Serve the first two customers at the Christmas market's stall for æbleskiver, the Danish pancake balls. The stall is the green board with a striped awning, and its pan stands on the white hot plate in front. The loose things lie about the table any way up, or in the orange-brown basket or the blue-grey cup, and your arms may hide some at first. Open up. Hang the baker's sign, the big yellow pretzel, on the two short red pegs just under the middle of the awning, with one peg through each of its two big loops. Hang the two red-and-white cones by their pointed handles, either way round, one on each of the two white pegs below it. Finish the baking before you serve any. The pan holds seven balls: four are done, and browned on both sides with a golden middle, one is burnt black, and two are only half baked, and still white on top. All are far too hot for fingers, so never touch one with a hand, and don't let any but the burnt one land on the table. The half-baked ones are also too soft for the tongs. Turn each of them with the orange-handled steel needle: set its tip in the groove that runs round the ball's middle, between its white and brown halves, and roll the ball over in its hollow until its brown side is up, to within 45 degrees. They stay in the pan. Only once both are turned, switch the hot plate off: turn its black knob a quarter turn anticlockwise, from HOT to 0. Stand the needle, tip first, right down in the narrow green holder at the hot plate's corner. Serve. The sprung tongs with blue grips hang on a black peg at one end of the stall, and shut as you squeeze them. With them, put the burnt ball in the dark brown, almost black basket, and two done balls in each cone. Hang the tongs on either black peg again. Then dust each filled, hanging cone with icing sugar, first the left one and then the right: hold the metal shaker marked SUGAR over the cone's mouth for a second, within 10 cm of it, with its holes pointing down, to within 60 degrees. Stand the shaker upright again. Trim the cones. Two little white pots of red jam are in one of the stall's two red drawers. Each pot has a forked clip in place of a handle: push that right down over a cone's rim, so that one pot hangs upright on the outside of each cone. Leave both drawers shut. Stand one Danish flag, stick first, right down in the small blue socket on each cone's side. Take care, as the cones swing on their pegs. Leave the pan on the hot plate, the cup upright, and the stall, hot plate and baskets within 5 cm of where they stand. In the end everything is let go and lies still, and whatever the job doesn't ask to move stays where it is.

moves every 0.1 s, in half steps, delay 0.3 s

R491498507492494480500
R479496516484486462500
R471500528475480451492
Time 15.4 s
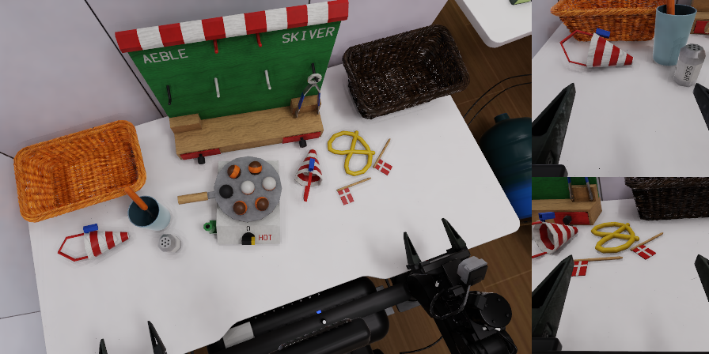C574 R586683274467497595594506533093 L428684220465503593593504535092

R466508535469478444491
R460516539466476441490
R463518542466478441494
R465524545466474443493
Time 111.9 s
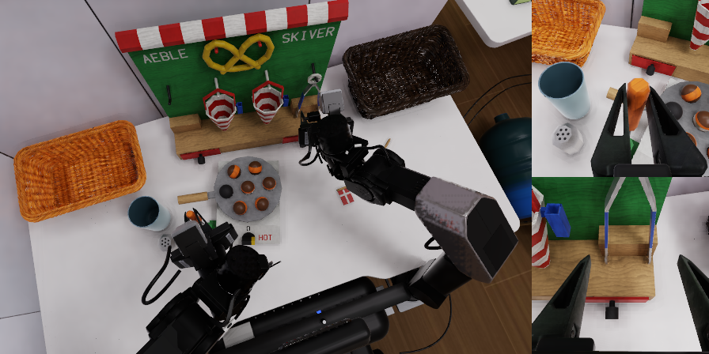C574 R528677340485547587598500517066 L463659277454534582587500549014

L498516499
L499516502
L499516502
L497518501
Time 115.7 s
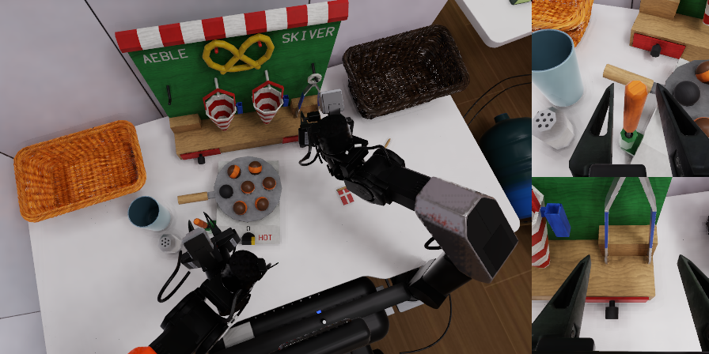C574 R528677340485547587598500517066 L463676277454533583587498549032

L513492477
L526486463495504502500
L534484455492508504500
L540494466481524517500
L539510480470536530500
L534520489467538533500
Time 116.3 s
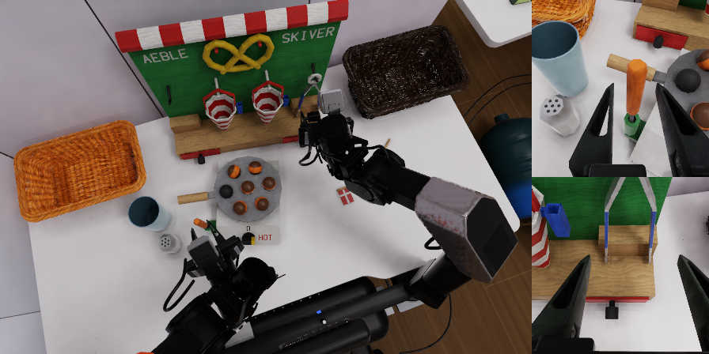C574 R528677340485547587598500517066 L464676273453534581587501550032

L529520491467538533500
L527518491469540533500
L524516492472540535500
L522518491475540533500
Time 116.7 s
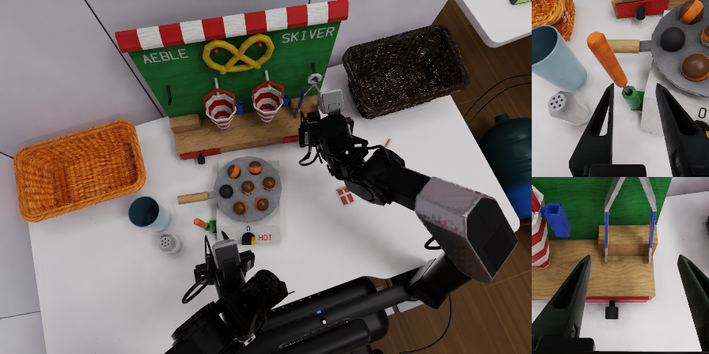C574 R528677340485547587598500517066 L472678268465543583593529524032

L522518491475542533500
L522520493475542533500
L520520492477542534500
L518524492476544536500
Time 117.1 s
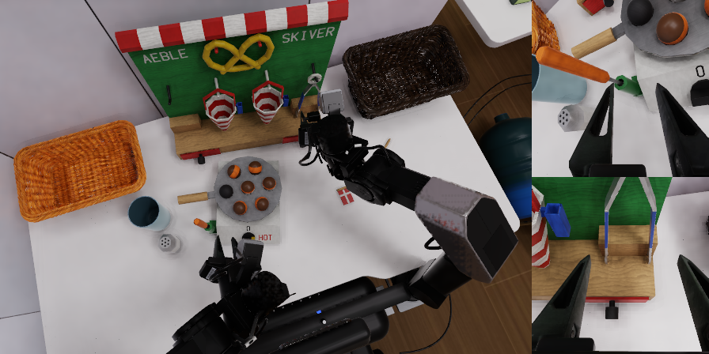C574 R528677340485547587598500517066 L477682266477553582584554489032

L520528492477544534500
L520530492477544534500
L518532492479544535500
L518538492478544532500
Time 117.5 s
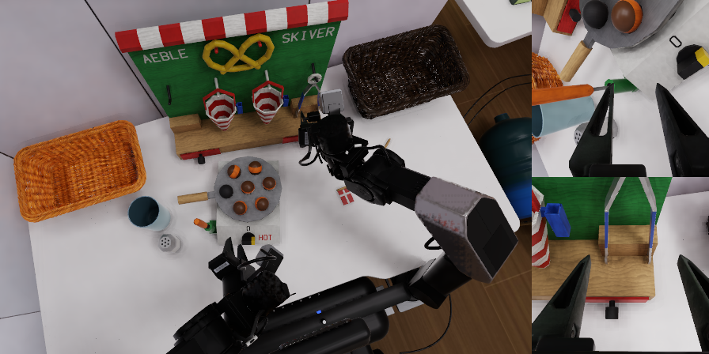C574 R528677340485547587598500517066 L481686264488562578558568455032

L518542492476546532500
L511538493480536525500
L508532495488526517500
L503518497493514508500
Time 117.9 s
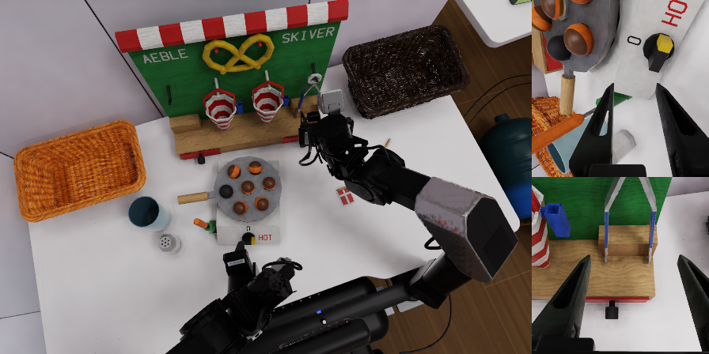C574 R528677340485547587598500517066 L485692262496571570520569431032

L501508498
hold
hold
hold
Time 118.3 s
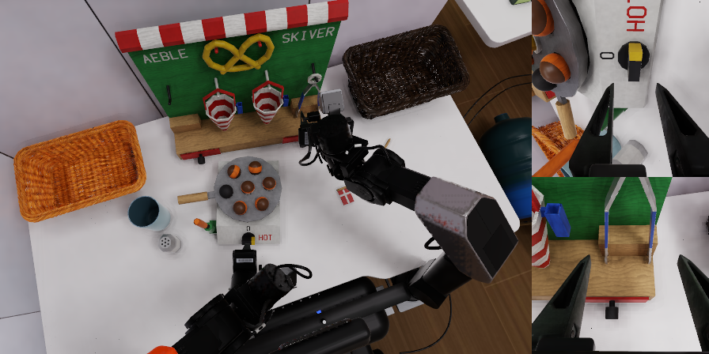C574 R528677340485547587598500517066 L487697262499576565502565424032

L501516509
L500526517
L498532516
L497522509
L499518508
L499516508
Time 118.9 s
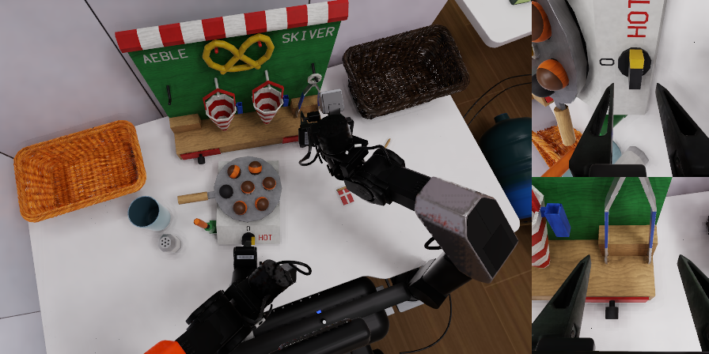C574 R528677340485547587598500517066 L487699264500576565502565424032

L499516508
L498514506
L499512508
L499514508
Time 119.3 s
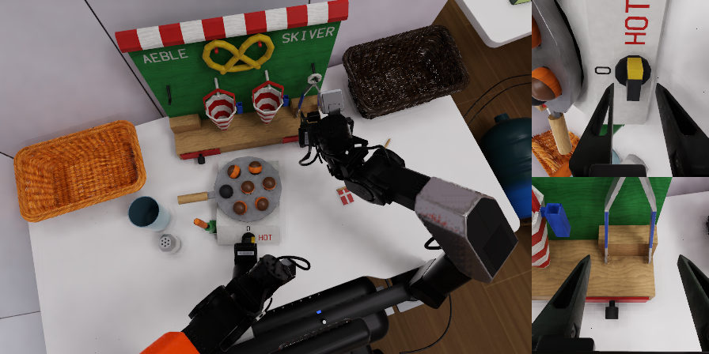C574 R528677340485547587598500517066 L487702266500576565502565424032

L498514510
L498510506
L499506502
L500502500499500502475
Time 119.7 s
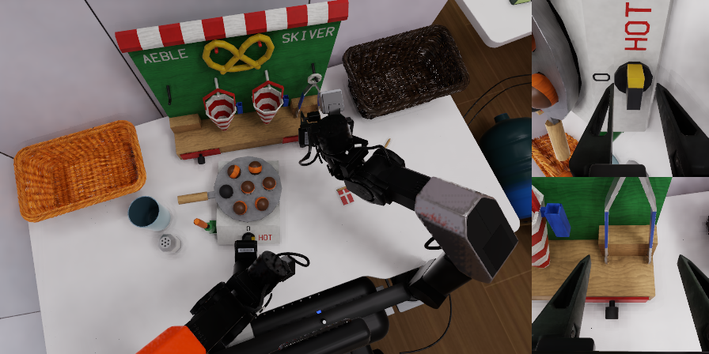C574 R528677340485547587598500517066 L487704267500576565502565424032

L500502500499500502475
L500502500500500500487
hold
hold
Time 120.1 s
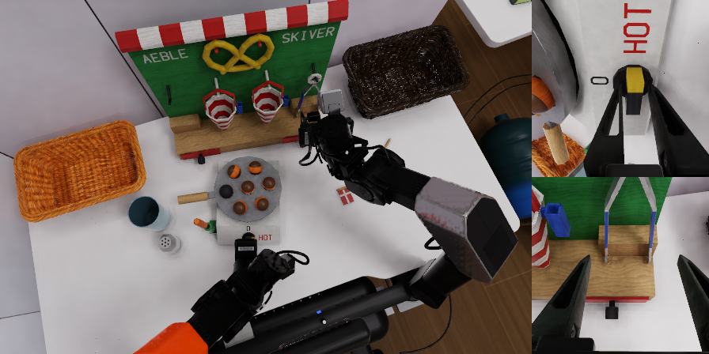C574 R528677340485547587598500517066 L487705268499576565502565424015

hold
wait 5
L501502496498488489490
L501502496499474478490
L501502496498472476490
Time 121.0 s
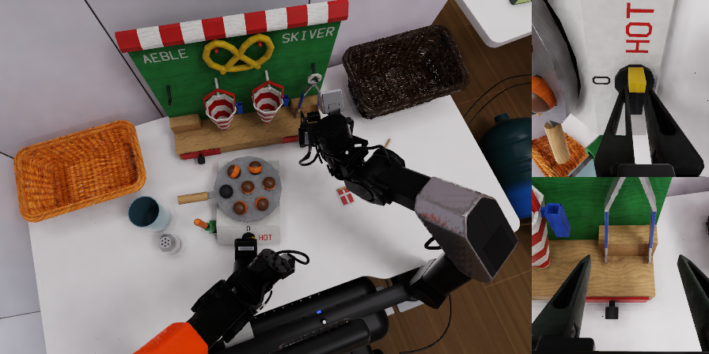C574 R528677340485547587598500517066 L487705268499576565502565424011

L501502496500472477490
L501502496500470477490
L501502496500470477490
L501502496500472477490
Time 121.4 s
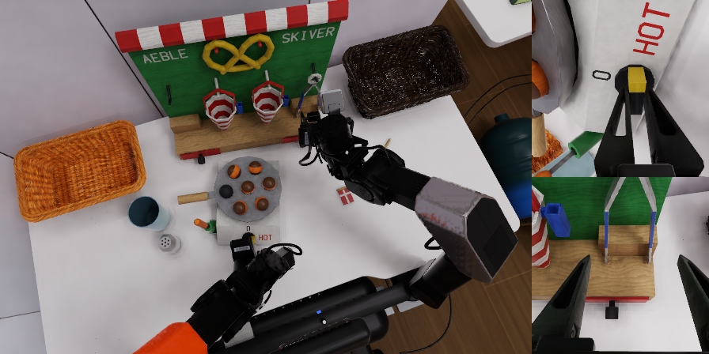C574 R528677340485547587598500517066 L487705268499576565525563426011

L501502498500472477490
L501502498498472476490
L501502496498472476490
L503500497500470477490
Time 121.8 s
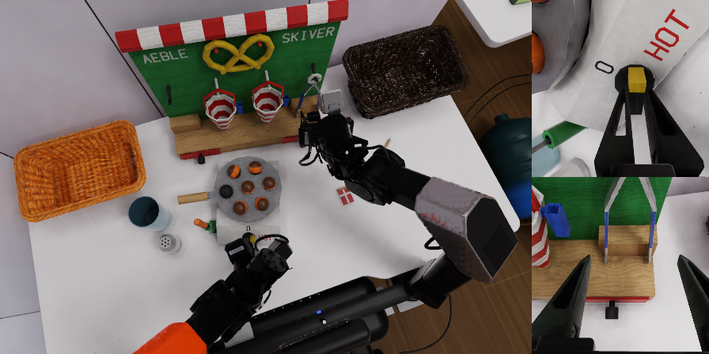C574 R528677340485547587598500517066 L487706268499576565548557434011

L503500497500470477490
L503500499500472477490
L503500499500472477490
L503500499501472475490
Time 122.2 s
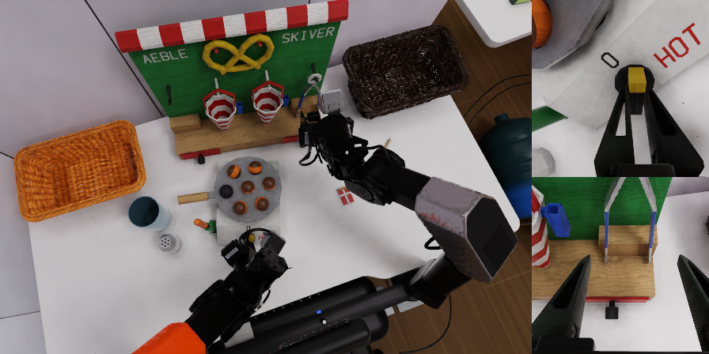C574 R528677340485547587598500517066 L487706267499577564571546447011

L503500499501470475490
L503500497501470475490
L503500499500472477490
L503500499500472477490
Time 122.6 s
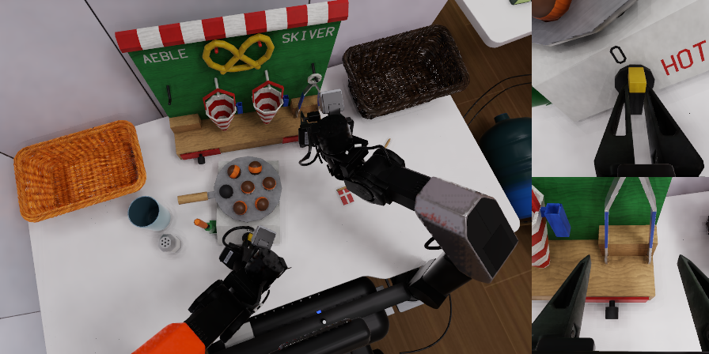C574 R528677340485547587598500517066 L488706267499577564590529467011

L503500499500470477490
L503500499500470477490
L503500499500472477490
L501500498500484487490
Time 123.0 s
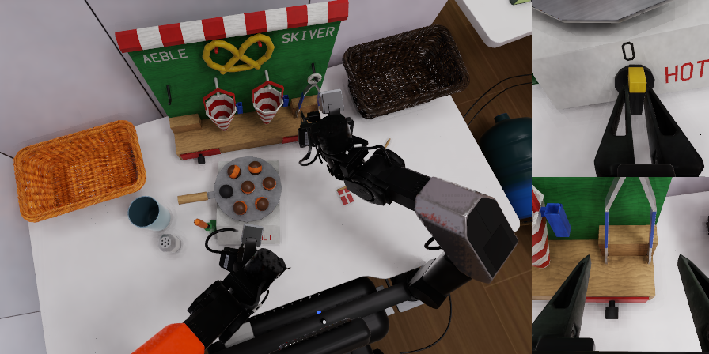C574 R528677340485547587598500517066 L488706267499577564599512488011

hold
hold
hold
L501500498501498498516
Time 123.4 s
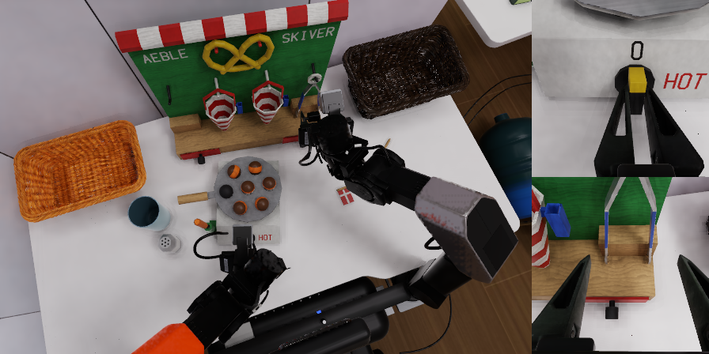C574 R528677340485547587598500517066 L488706267499577564600499502011

L500500500501500498516
L500498500500502500512
L501494504
L502492505
L502492507
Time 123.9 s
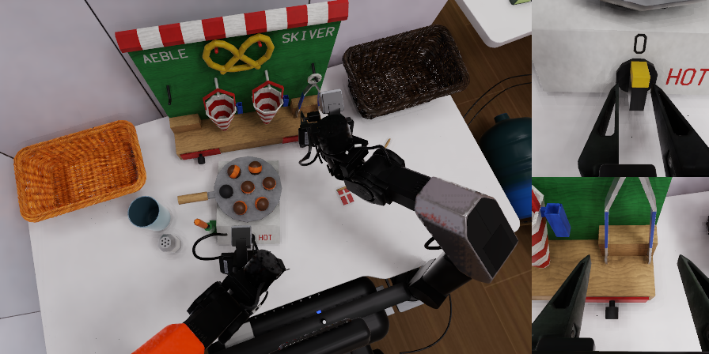C574 R528677340485547587598500517066 L488707266499578563600498503025

L502492507
L500470487
L500448470504498501500
L479438458507476509507
L461440456510456514507
L445456465518452521514
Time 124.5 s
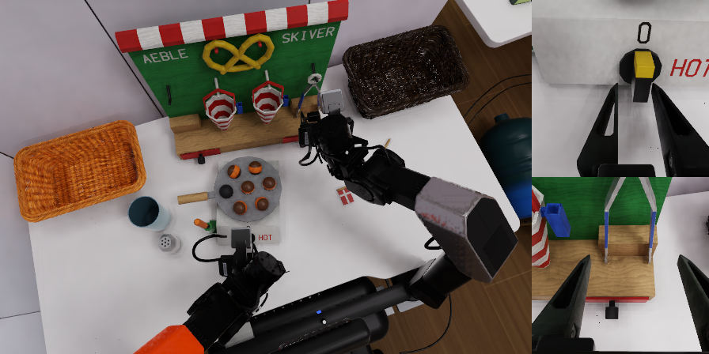C574 R528677340485547587598500517066 L488708264498579561600500503025

L437466479527452525511
L431488496537456526516
L428506512544460526511
L410530518544462526519
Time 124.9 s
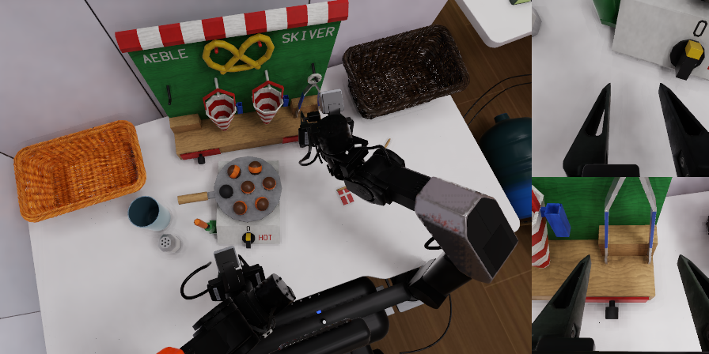C574 R528677340485547587598500517066 L477697255469571563593508537039

L396546524543460528514
L405544516534466523507
L422538510521474518500
L457518506511486510500
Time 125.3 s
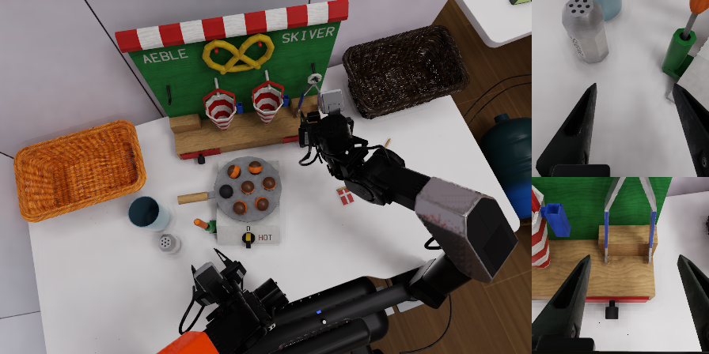C574 R528677340485547587598500517066 L461698257440542568576503565062

L484504503502496505500
L501496504
L501496504
L502494505
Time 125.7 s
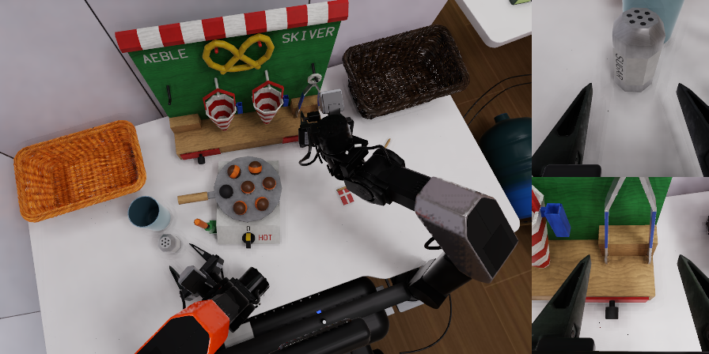C574 R528677340485547587598500517066 L448705258426527562564501576065

L502494505
L502494505
L501494504
L502492505
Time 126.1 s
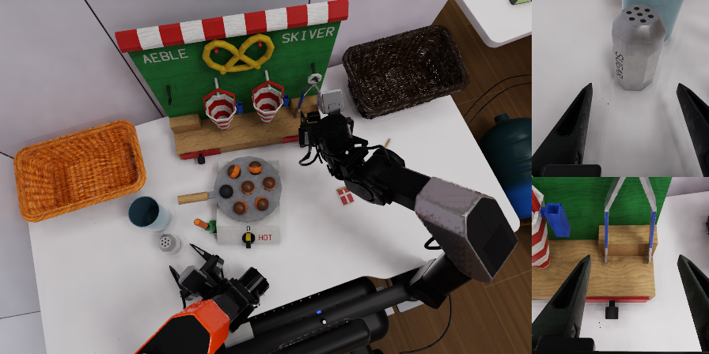C574 R528677340485547587598500517066 L448705258426527562565501576065

L502494505
L502494505
L502494505
L502492505
L502492505
L502494505
L502494505
L502494505
L501494504
L501492504
L502492505
L502494505
L502494505
L502494505
L502492505
L502492505
L501496503
L501496503
R494514521 L501496503
R491526537503500499500 L501494503
R491536543 L501494503
R495530526 L501496503
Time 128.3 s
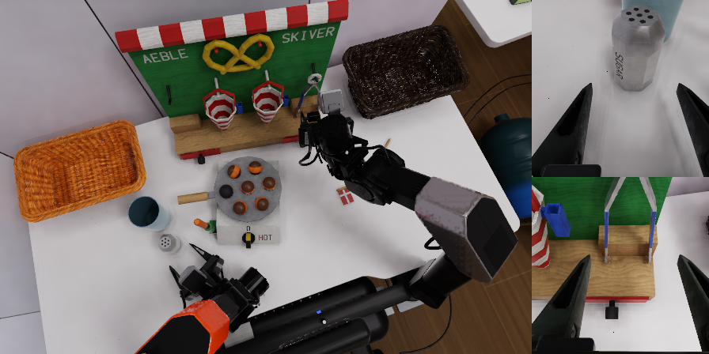C574 R528677340484547587598500518066 L448705259426527562565501576065

R496522522 L501496503
R496516522501502498500 L501496504
R497512525 L501496504
R496512518 L501494503
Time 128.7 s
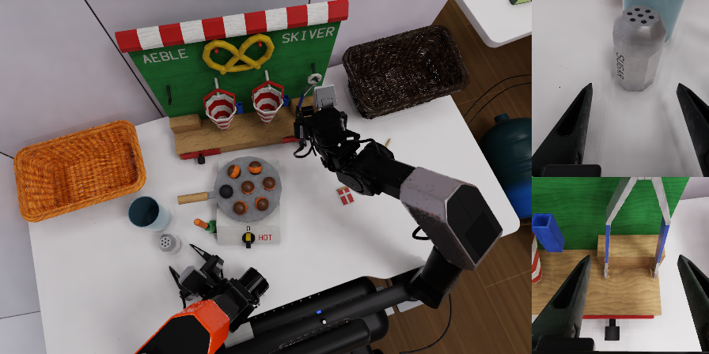C574 R526682346485546587598499518066 L448705258426527562565501576065

R499512515 L501494503
R501510515 L503494503
R500508517 L501496503
R498508516 L501496504
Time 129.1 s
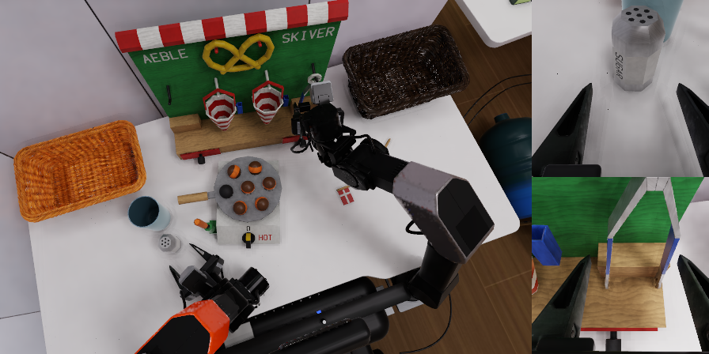C574 R525683349486546588599499517066 L448705258426527562565501576065

R499504508502500501487 L501496504
R501500503502500501487 L503494503
R502498501500500500483 L501494503
R502498501500500500489 L501496503
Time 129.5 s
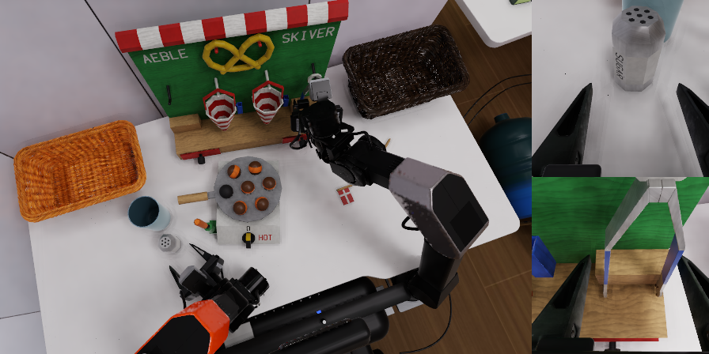C574 R525684352486546588599499517066 L448705258426527562565501576065

R502498501500500500494 L501496503
R502496501 L501496503
R502496501 L501496504
L501496504
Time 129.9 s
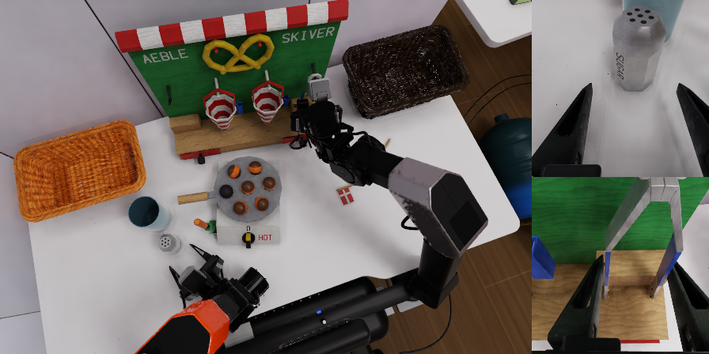C574 R525684352486545588599499517046 L448705258426527562565501576065

L503494503
L501494503
L501496503
L501496503
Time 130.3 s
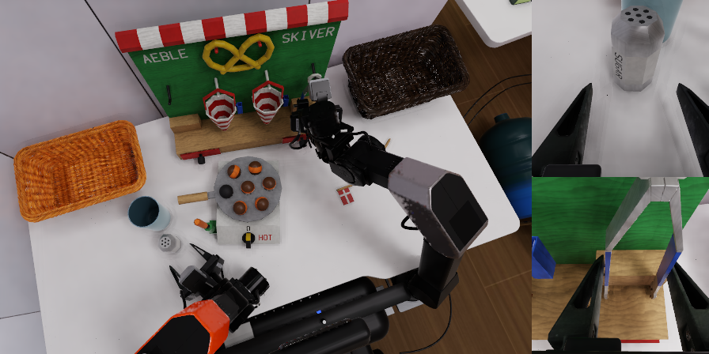C574 R525684352486545588599499517045 L448705259426527562565501576065

L501496503
L501496504
L502496505
L503494503
L501496503
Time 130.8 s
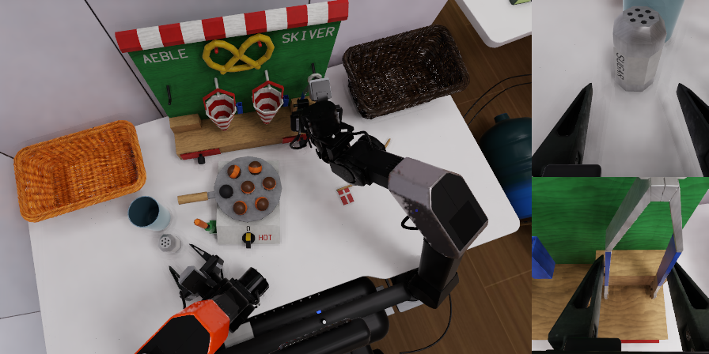C574 R525684352486545588599499517045 L448705258426527562565501576065

L501496503
L501496503
L501496504
L501496504
